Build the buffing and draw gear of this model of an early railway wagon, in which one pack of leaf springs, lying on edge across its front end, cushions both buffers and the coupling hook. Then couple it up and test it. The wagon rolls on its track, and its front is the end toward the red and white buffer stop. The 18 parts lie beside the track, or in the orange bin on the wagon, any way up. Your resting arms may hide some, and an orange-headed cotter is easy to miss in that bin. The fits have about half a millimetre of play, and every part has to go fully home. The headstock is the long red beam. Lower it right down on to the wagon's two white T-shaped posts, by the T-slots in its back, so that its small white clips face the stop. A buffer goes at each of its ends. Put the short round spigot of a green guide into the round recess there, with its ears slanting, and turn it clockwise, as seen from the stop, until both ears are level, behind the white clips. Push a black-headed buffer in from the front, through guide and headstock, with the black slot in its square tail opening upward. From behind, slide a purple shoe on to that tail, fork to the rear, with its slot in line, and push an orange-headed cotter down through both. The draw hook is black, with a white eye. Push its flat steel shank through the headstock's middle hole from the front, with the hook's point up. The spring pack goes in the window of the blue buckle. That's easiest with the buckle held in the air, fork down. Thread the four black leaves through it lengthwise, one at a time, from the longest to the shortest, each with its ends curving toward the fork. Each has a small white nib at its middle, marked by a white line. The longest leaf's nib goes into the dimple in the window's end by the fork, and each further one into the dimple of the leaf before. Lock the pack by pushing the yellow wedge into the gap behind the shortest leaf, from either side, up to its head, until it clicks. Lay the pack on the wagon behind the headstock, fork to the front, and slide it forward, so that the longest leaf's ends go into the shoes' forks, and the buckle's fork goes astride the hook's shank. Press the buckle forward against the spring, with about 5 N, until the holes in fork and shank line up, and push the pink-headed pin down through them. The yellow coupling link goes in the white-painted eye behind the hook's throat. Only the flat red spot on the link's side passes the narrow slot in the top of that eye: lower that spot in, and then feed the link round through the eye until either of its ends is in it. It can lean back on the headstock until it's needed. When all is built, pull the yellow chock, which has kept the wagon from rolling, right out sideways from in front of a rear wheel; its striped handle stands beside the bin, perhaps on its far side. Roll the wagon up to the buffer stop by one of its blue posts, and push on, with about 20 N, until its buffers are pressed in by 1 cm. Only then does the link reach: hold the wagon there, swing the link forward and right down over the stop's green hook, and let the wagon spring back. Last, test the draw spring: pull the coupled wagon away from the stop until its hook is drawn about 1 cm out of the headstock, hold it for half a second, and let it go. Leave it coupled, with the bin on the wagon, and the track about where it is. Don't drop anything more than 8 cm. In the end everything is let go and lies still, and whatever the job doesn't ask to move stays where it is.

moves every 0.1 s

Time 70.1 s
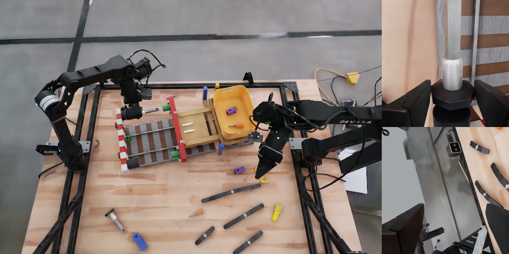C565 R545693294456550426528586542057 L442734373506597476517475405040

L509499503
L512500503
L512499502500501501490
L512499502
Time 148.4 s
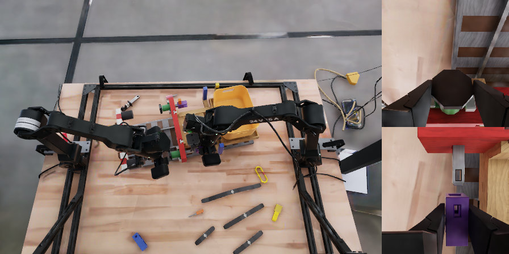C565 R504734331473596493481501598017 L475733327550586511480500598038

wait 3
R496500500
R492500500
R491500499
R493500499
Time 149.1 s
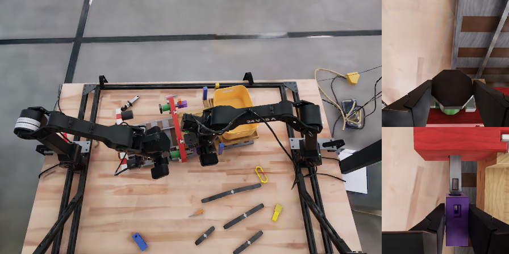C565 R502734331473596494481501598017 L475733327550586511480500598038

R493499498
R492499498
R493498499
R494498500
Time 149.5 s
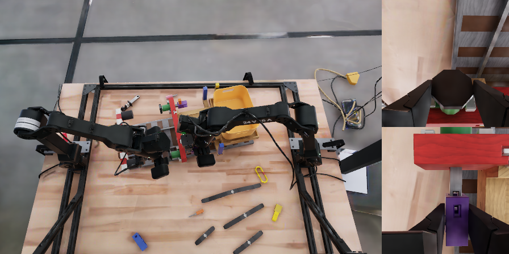C565 R499735330473596494480501598017 L475733327550586511480500598038

R495498499
R494498498
R494499498
R494498499
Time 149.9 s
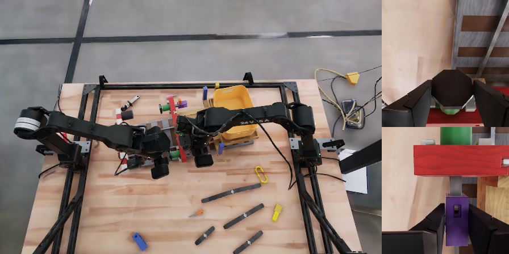C565 R497735330474596494481501598017 L475733327550586511480500598038

R496498499
R498499500
R498499500
hold
R499498500
R499498500
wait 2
R500499500501500500514 L500500500500500500514
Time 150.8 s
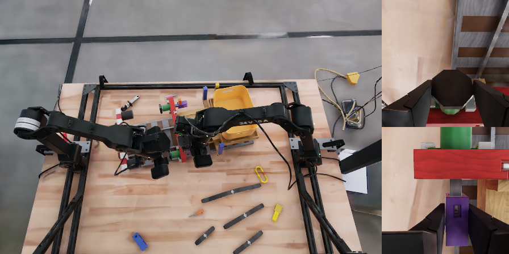C565 R497735330474596494481501598018 L475733327550586510480500598038

R500499500501500500513 L500499500500500499513
R499500500500500500511 L500500500500500500512
R501502500
R501502500
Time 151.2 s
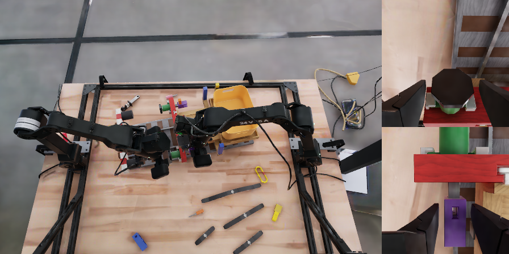C565 R496734330473596494481500598029 L475733327550586510480500598050

hold
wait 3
R502494500 L497496499
R504489500 L495491499
R504486501 L494489499
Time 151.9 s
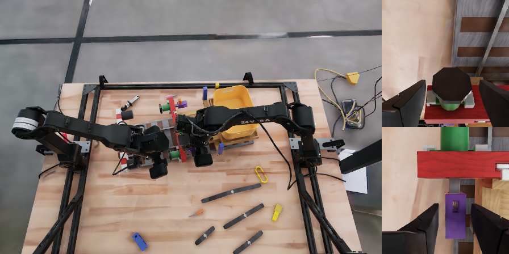C565 R497732330473596494481501598029 L474731326550586510480500598050

R503485501 L494489499
R504485501 L494489499
R504485501 L495488499
R502491500 L497493499
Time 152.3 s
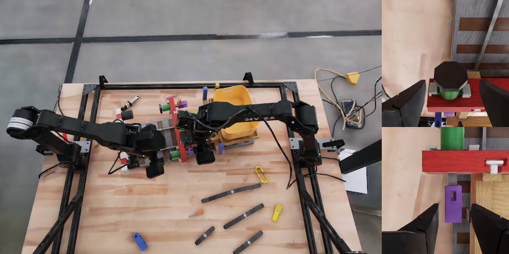C565 R499726330473596494481501598029 L472727326550586510480500598050

R500497500 L499497500
hold
hold
R503492489500499504500
R506484477501498509500
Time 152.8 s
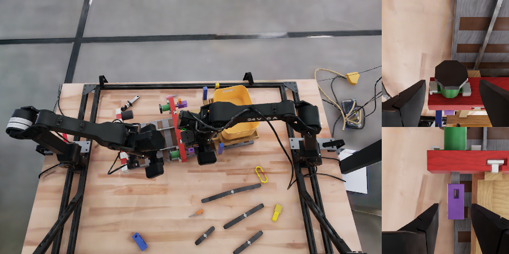C565 R500724328470595494480500598029 L472726326550586510480500598050

R509487468501497512500
R509494467500497513500
R509502467499496513500
R510506467498496513500
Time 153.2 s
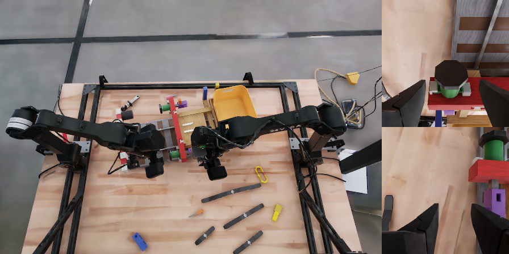C565 R503722314454588492475496597029 L472726326550586510480500598050

R509510468497497512500
R509512468497497512500
R509514469497497512500
R509515470496497512500
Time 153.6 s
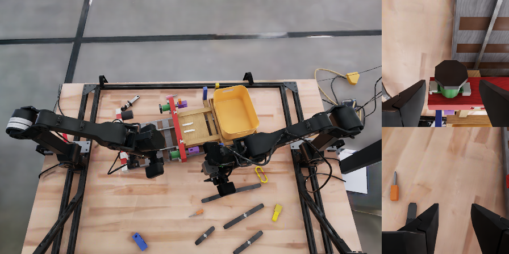C565 R507728302440579486471495596029 L472726326550586510480500598050

R508517471495497511500
R508518471495497510500
R508521473495497509500
R507522474494497509500
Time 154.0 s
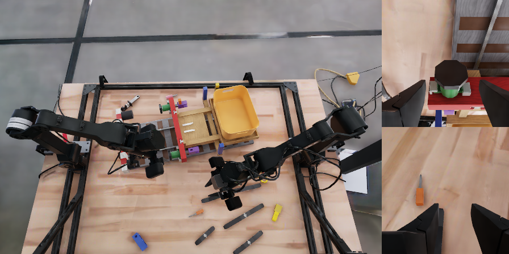C565 R510735290431568478468498595029 L472726326550586510480500598050

R504513485496498506500
R503512488497499504500
R502514488497499505500
R504517487497498505500
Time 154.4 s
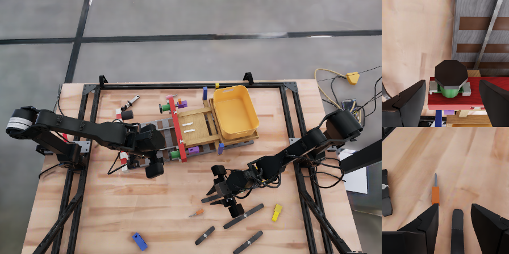C565 R511741285426562473466500594029 L472726326550586510480500598050

R503510493498499503500
R501508495
R501509495498500501500
R502509494
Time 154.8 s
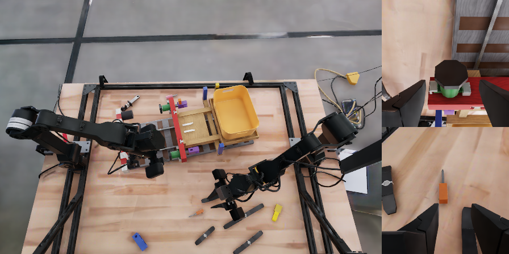C565 R512745282425560472465501594029 L472726326550586510480500598050

R502508495499499502500
R501506496
R501506497
R501504498499500501500
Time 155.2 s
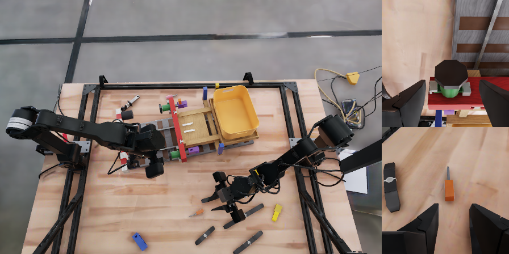C565 R512747281424558470464501593029 L472726326550586510480500598050

R501505498
R501504497
R501504497499500500500
R500502499
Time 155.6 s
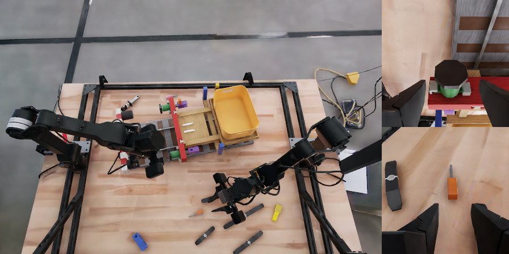C565 R512749280424557470464501593029 L472726326550586510480500598050

hold
hold
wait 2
R491506496
R481513493500500501500
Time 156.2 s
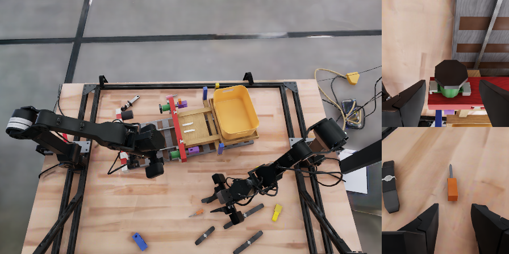C565 R510751279424557470464502593029 L472726326550586510480500598050

R481512492
R485509494
R491505496
R495504498
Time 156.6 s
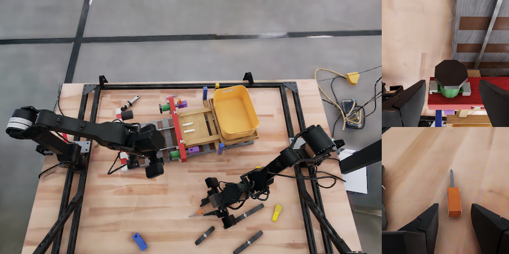C565 R505754277423556470465502594029 L472726326550586510480500598050

R498501499
hold
hold
hold
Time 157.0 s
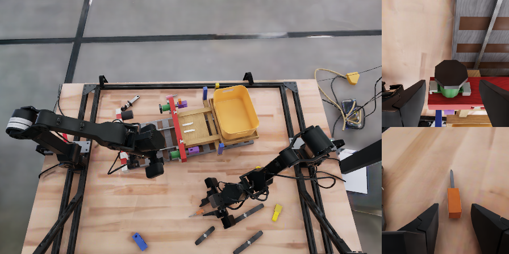C565 R505754277423556470465502594029 L472726326550586510480500598050

R500500500500500500471
R499499500500500500471
R500500500500500500482
R500501500500499500489
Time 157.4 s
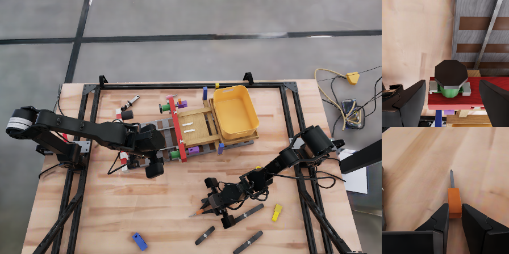C565 R504754277423556470465502593011 L472726326550586510480500598050

R500500500500500500489
R500500500501500500489
R500497500
R500494500
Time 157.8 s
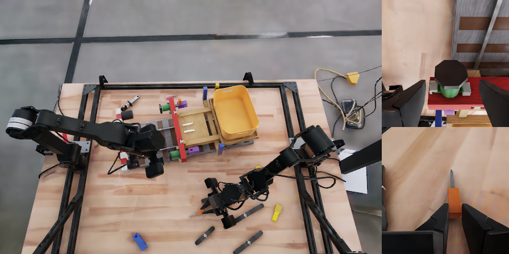C565 R505754277423557470464501593011 L472726326550586510480500598050

R500489500
R500484500
R500479500
R500476500
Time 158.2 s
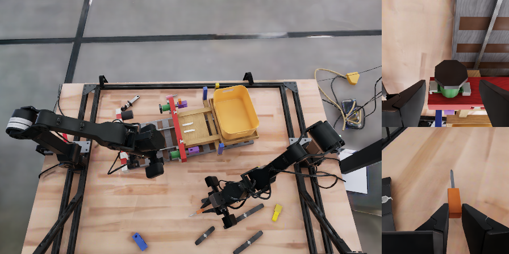C565 R505747277423557470464501593011 L472726326550586510480500598050

R501485500
R500495500
hold
hold
R500489505494505496490
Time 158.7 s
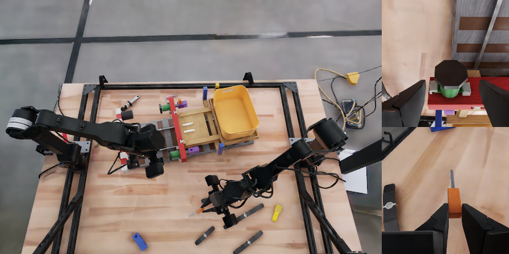C565 R505744277423557470465502594011 L472726326550586510480500598050

R499476510489510493490
R498470513486513491490
R498471512486513492490
R499474512486513492490
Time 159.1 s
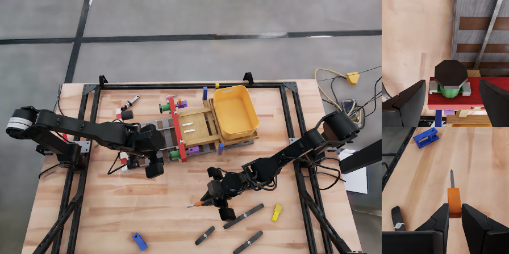C565 R504733282425560473483522596011 L472726326550586510480500598050

R499475511487513492490
R499479512487513492490
R498481512487513492490
R498483512486513492490
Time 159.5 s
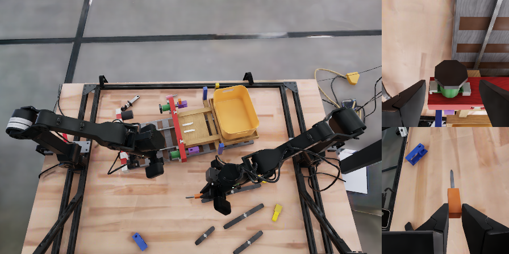C565 R503724287426563476504540592011 L472726326550586510480500598050

R499484511486514492490
R499485511487514493490
R498485512487514493490
R498487512487514493490
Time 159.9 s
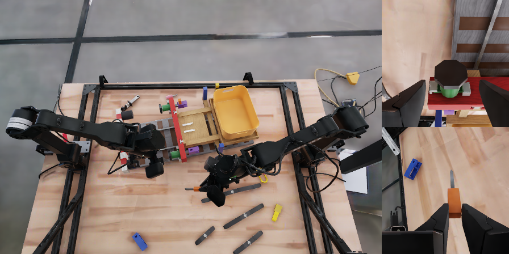C565 R502718291428566479526554580011 L472726326550586510480500598050

R498487512487514493490
R499489511487514493490
R498489511487514493490
R498490511487514493490
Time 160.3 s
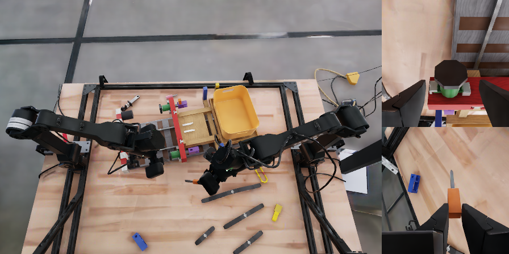C565 R501714296431569481546563562011 L472726326550586510480500598050

R498490512487514493490
R499492512487515493490
R499492512487515494490
R498492511487515494490
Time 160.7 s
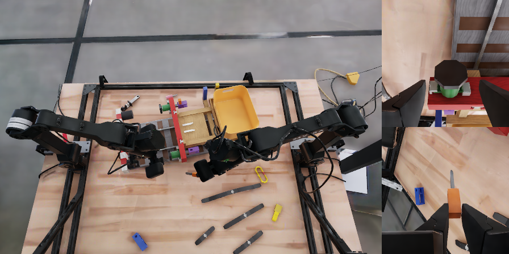C565 R500710301433572483563567539011 L472726326550586510480500598050

R498492510487514494490
R498493511488515494490
R499494511488515494490
R498494511488515494490
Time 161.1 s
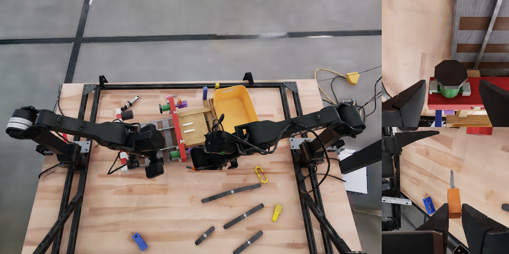C565 R500707305435575485574566513011 L472726326550586510480500598050

R498495511487515494490
R499495511487515494490
R499495512488516494490
R498495511488516494490
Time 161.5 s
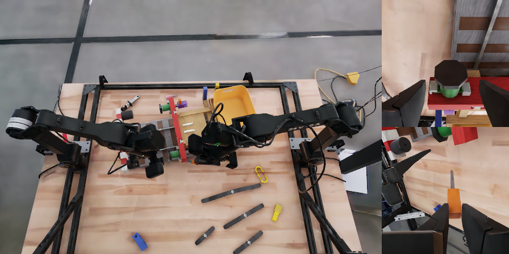C565 R499705310438577486579560485011 L472726326550586510480500598050

R498496511488516494490
R498496511488516495490
R498497511489516495490
R498498511489515495490
